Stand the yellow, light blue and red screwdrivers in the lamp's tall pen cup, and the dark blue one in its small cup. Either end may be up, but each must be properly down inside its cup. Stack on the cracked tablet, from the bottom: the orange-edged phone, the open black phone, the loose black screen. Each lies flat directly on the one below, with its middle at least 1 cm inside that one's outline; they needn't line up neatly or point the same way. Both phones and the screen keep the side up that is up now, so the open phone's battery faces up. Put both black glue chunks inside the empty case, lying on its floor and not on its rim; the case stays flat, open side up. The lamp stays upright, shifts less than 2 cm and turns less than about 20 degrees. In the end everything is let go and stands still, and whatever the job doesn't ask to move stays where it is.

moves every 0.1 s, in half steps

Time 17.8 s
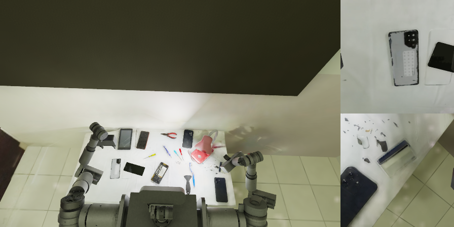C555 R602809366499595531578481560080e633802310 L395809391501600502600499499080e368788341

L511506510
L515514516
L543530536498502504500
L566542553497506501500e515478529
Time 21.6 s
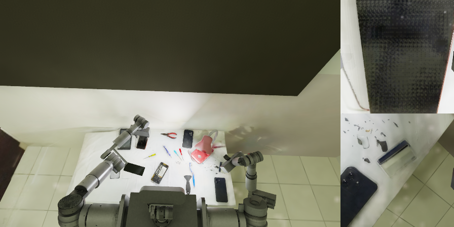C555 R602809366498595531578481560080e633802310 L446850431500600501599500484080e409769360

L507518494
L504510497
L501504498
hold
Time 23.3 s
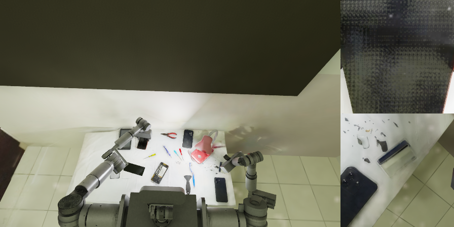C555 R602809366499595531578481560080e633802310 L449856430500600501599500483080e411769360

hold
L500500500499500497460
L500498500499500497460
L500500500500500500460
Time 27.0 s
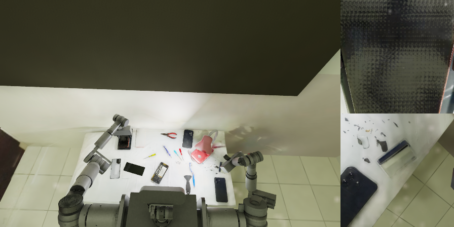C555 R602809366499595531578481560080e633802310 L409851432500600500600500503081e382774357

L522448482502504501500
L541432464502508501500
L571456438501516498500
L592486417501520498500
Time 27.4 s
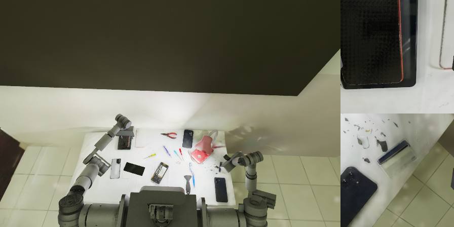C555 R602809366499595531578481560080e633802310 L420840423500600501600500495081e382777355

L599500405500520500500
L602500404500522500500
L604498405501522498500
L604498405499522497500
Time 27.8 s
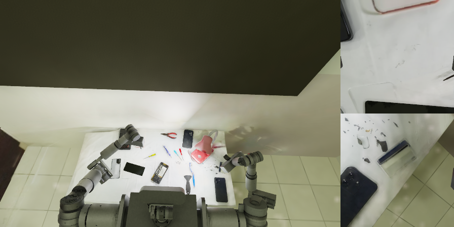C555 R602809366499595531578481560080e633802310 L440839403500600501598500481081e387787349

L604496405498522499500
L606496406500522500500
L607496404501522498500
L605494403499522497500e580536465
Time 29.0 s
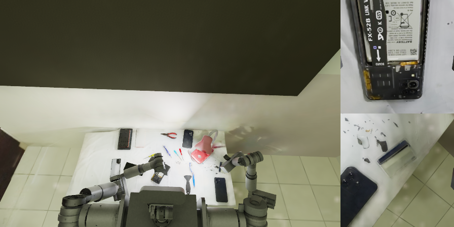C555 R602809366499595531578481560080e633802310 L487845360501600500587499450081e420801332

L498512499
L498504499e503506488
Le505506489
hold
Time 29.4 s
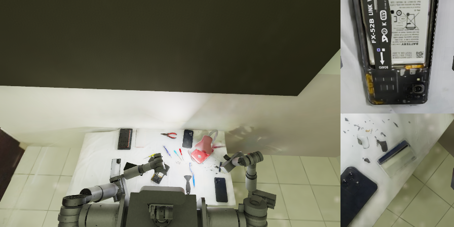C555 R602809366499595531578481560080e633802310 L486847360501600501587500450081e419802330

hold
hold
L500516500500498500500
L500532500500494500500
L498536499
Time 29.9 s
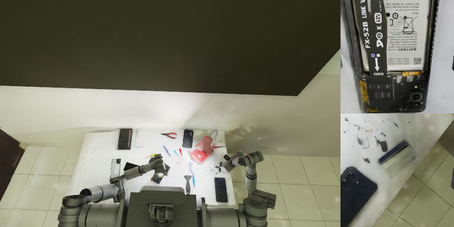C555 R602809366499595531578481560080e633802310 L487850360501600500588499452081e419803329

L498532499e504516473
L496522498e509516471
L501516494
L502510496
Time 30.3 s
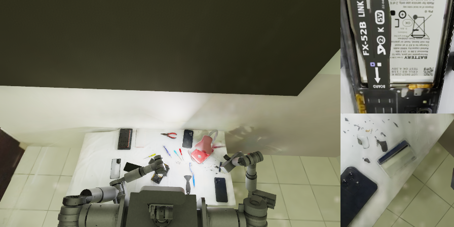C555 R602809366499595531578481560080e633802310 L486855361501600500588500452081e420805325

L500506500
hold
Le505504489
Le505504489
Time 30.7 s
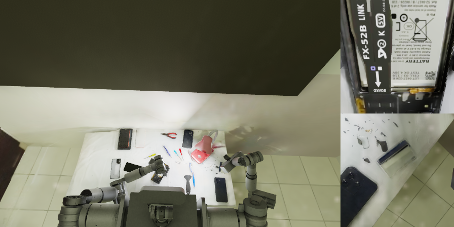C555 R602809366499595531578481560080e633802310 L486855361501600501588500452081e420805325

hold
hold
hold
L500500500500498500460
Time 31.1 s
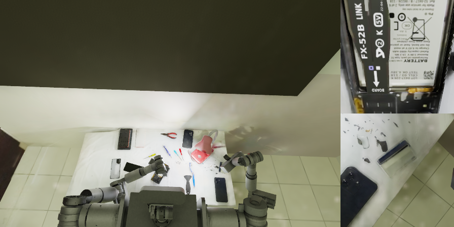C555 R602809366499595531578481560080e633802310 L486855361501600501588500453077e420806324

L500500500500498500460
L500498500500500500460
L500500500500500500460
L500500500500500500460
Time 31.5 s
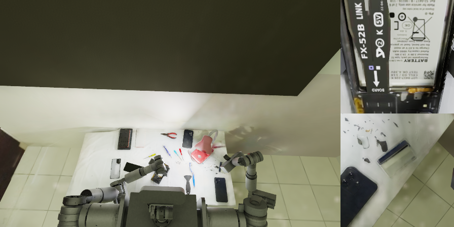C555 R602809366499595531578481560080e633802310 L486855361501600500588500453073e420806324

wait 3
L500484500
L500466500
L483442518501496498490
L463426536501492498490
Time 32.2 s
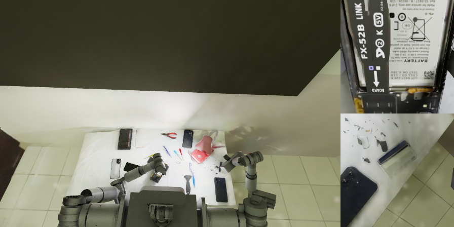C555 R602809366499595531578481560080e633802310 L483847362500600500589500454073e420804326

L434450566503486499490
L410480588503482499490
L395494597502480501490
L393494596500480500490
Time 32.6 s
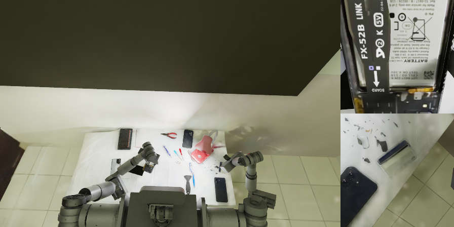C555 R602809366499595531578481560080e633802310 L466842379502600500594499466073e411801333

L393494596500480500490e422470550
L393494598501480503490e423464548
L387494600503480504490
L391494597502478501490
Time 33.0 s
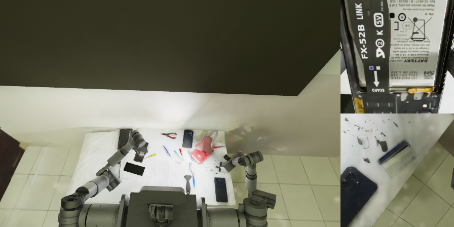C555 R602809366499595531578481560080e633802310 L445842399502600501598499479073e397795342

L392494595499478502490
L394492594499480502490
L394490594502480501490
L392492595502480501490
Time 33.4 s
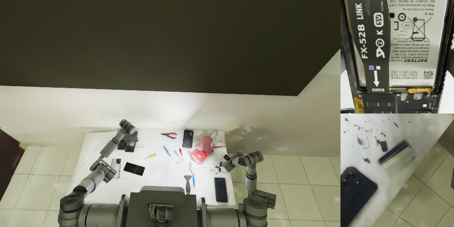C555 R602809366499595531578481560080e633802310 L424841418501600501600499493073e389786349

L406496582500482500490
L422498567500484500490
L452516542499490502490
L475532521
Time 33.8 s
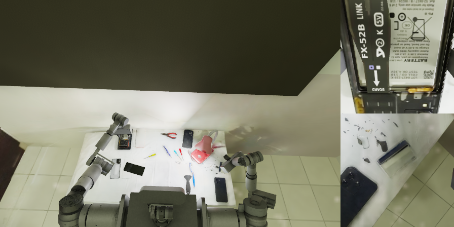C555 R602809366499595531578481560080e633802310 L410843430501600501600499503073e385778355

L492536507
L497530501
L501520498
L501512498
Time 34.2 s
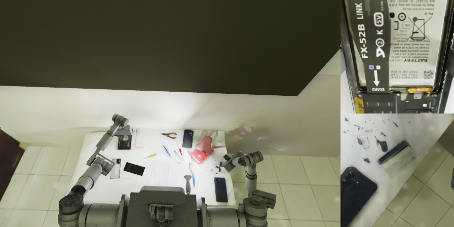C555 R602809366499595531578481560080e633802310 L409848431501600501600499503073e386778355

L498508499
L500504500
hold
hold
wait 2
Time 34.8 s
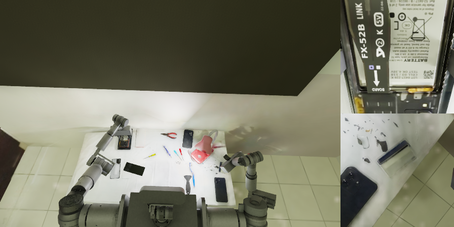C555 R602809366499595531578481560080e633802310 L409849431501600501600499503073e386778354

L500500500500500500514
L500500500500500500508
L500500500500500500505
hold
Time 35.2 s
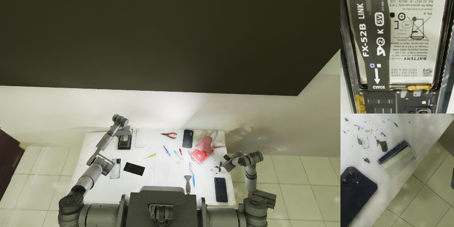C555 R602809366499595531578481560080e633802310 L409849431501600501600499503081e386778354

hold
hold
L500484500
L500470500
L509450480503486499500
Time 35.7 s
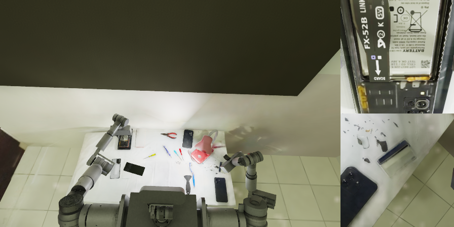C555 R602809366499595531578481560080e633802310 L410845430500600500600500505081e386779354

L518434457503474499500
L533464425501458498500
L544494401500442500500
L551510387498440499500
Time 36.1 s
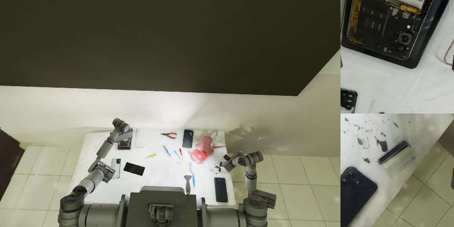C555 R602809366499595531578481560080e633802310 L415838413499600501591500541081e388791344

L555508387501440498500
L553508386502440496500
L556508385500442496500
L556508385499440497500
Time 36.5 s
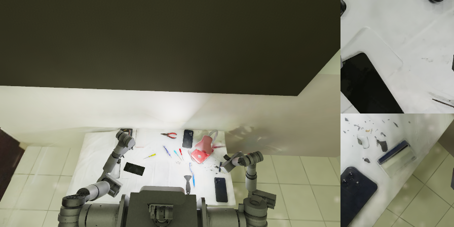C555 R602809366499595531578481560080e633802310 L424839390499600502562499578081e400805328

L556508385499440497500
L553514392500446496500e546542416
L548522401500450496500e529534419
L525540441498474499500
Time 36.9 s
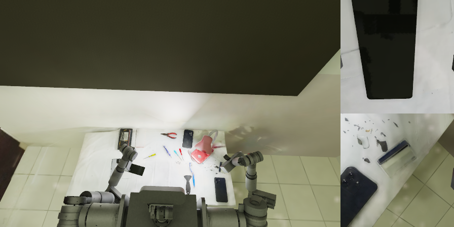C555 R602809366499595531578481560080e633802310 L434842371501600502527498596081e409813312

L510556478
L501542494
L498526495e466504497
L498512499e471502506
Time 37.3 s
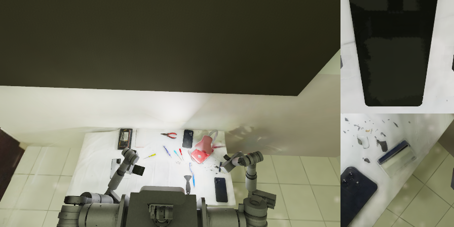C555 R602809366499595531578481560080e633802310 L436849369502600501526499597081e407815308

L493504501
hold
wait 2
L498512499
L498524499
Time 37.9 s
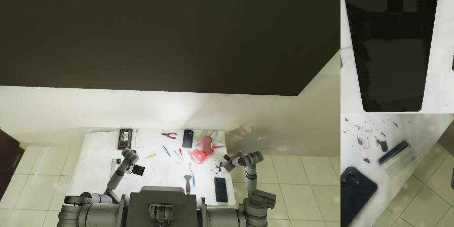C555 R602809366499595531578481560080e633802310 L436851369502600501526498596081e405816308

L499524497
L499520497e477502498
L499514497e474500503
L494510499
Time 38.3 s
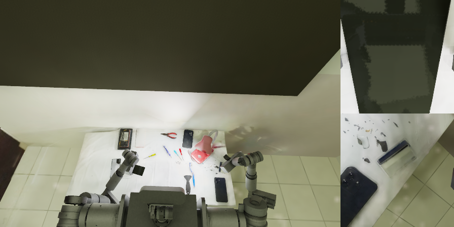C555 R602809366499595531578481560080e633802310 L435855369501600501526499596081e402816307

L497506501
L500504500
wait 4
L500502500
L500504500
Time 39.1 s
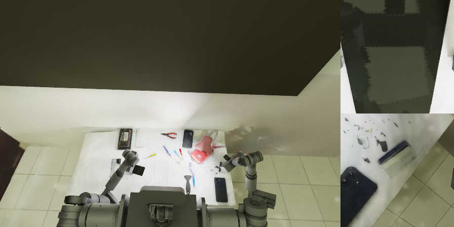C555 R602809366499595531578481560080e633802310 L435855369501600501526498596081e401816307

L500504500
L498504499
Le488500503
Le488498503
hold
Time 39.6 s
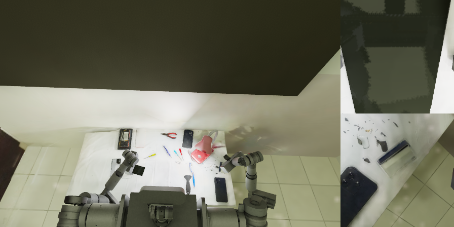C555 R602809366499595531578481560080e633802310 L435856369501600501526498596081e400816307

hold
hold
L500502500500502500460
L500502500500502500460
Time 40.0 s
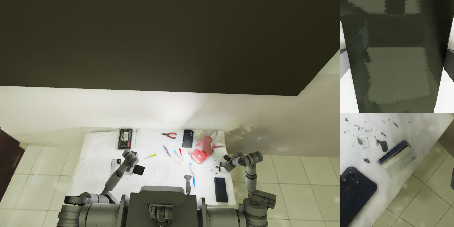C555 R602809366499595531578481560080e633802310 L436856369502600501526499596069e400816307

L494506495499500502460
L495498496500500500460
L500500500500500500460
L500500500
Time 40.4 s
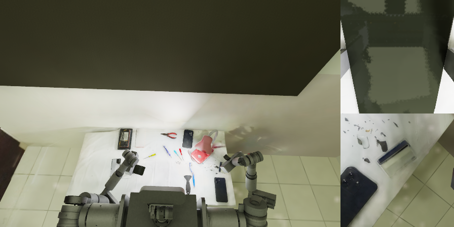C555 R602809366499595531578481560080e633802310 L436855369502600501527498596069e400816307

hold
hold
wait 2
L500484500
L500468500
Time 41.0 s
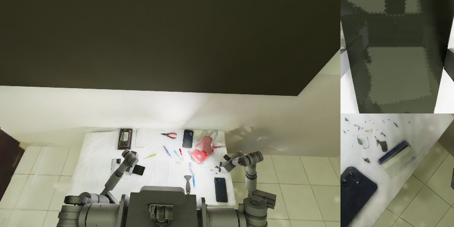C555 R602809366499595531578481560080e633802310 L435853368502600501527498596069e399815309

L493444523499512502490
L485424546499526502490
L468442587502544501490
L455472616503558499490e427440600
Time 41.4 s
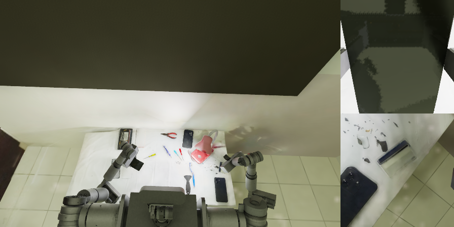C555 R602809366499595531578481560080e633802310 L433842380503600500553498585069e396808323

L442486625503560504490e419430599
L438486623503560504490
L439486622501560503490
L439486622501560503490
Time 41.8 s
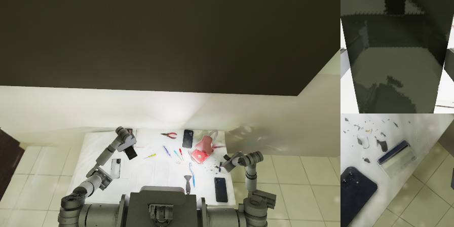C555 R602809366499595531578481560080e633802310 L422841405503600500586498550069e383793341

L441484621503560504490
L444484620502558505490
L452490603500548504490
L460492585501540503460
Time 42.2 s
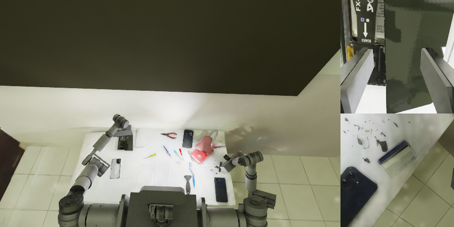C555 R602809366499595531578481560080e633802310 L412840427500600500599500510030e379776355

L476514551500524500465
L489532524500508500474
L500500500500500500500
L500500500500500500500
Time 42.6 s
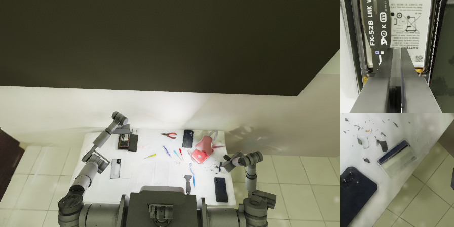C555 R602809366499595531578481560080e633802310 L410842432500600501600500503000e380772357

L499508506
L497506501
hold
hold
L517502492
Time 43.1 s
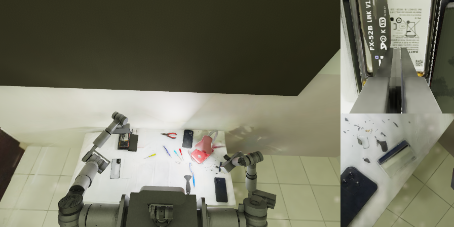C555 R602809366499595531578481560080e633802310 L410843432500600501600500503000e381772357

L534504485
L568506468
L595508456
L586518463
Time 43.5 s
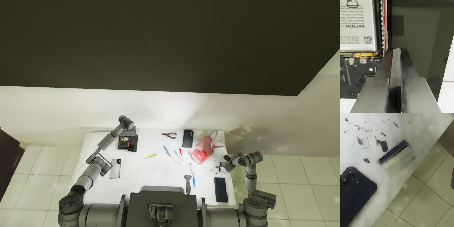C555 R602809366499595531578481560080e633802310 L423844426500600501600500504000e385777356

L561522473
L532530484
L515536492
L506532496
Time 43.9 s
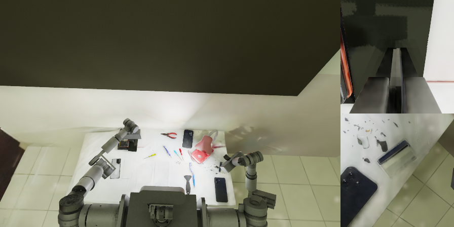C555 R602809366499595531578481560080e633802310 L430850423501600501600499503000e389780354

L501528498
L498518499
L501512498
L507508499
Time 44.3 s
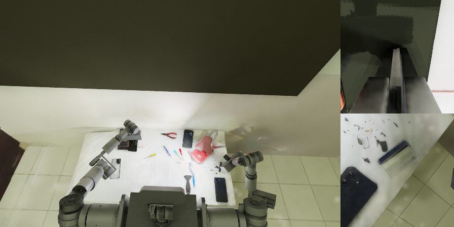C555 R602809366499595531578481560080e633802310 L430853423500600501600500503000e390781354

L513506500
L522504499
L529504500
L526504501
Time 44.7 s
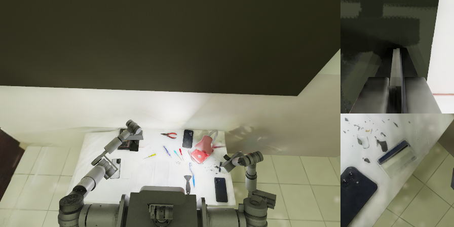C555 R602809366499595531578481560080e633802310 L434854424500600502600500503000e393780354

L521506499
L512508499
L507508499
L513506500
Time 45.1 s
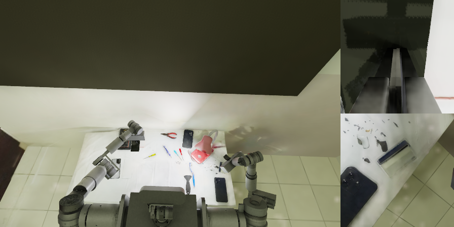C555 R602809366499595531578481560080e633802310 L436855424500600501600500503000e395780354

L522504499
L530500501
L535500501
L500500500
